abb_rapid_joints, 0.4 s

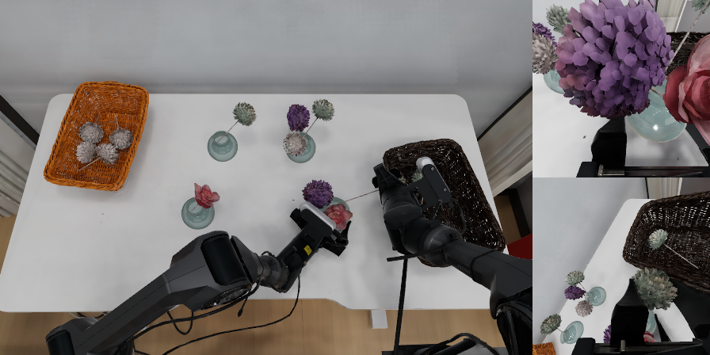R joints 20 90 -33 86 -27 -13, 345 -267 164, 67 -21 -71, -68 -56 -48, 51. L joints -63 151 -76 -28 -56 12, 326 -159 30, 73 -61 -31, -64 -77 -1, 80. Camera 3 5 907, 43 0 -90, 2 -100 1
T_ROB_R: MoveAbsJ [19.8,90.0,-32.7,86.0,-27.0,-12.6], vmax, fine, tool0;
T_ROB_R: g_MoveTo 51.0;
T_ROB_L: MoveAbsJ [-63.2,151.1,-75.5,-28.2,-56.0,12.1], vmax, fine, tool0;
T_ROB_L: g_MoveTo 79.8;

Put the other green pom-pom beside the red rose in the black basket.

T_ROB_R: MoveAbsJ [17.3,86.1,-33.7,93.5,-25.2,-23.4], vmax, fine, tool0;
T_ROB_R: g_MoveTo 28.5;
T_ROB_L: g_MoveTo 69.1;
